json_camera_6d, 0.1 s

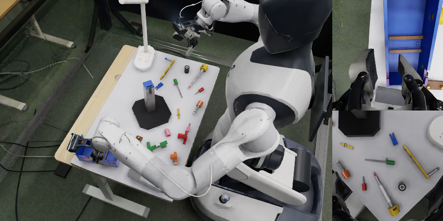R 66 -296 1392, -61 67 42, -41 -72 57, 126. L -295 192 1234, -34 44 83, 19 -83 52, 31. Camera 1244, 0 -54 -84
{"right": {"position": [0.066, -0.296, 1.392], "rotation": [-0.683, -0.172, -0.710, -0.406, -0.718, 0.565], "gripper": 0.126}, "left": {"position": [-0.295, 0.192, 1.234], "rotation": [-0.921, -0.335, -0.199, 0.189, -0.831, 0.524], "gripper": 0.031}}

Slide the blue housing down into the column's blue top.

{"right": {"position": [0.066, -0.296, 1.392], "rotation": [-0.682, -0.173, -0.710, -0.407, -0.717, 0.566], "gripper": 0.126}, "left": {"position": [-0.300, 0.192, 1.238], "rotation": [-0.921, -0.336, -0.199, 0.191, -0.831, 0.522], "gripper": 0.030}}
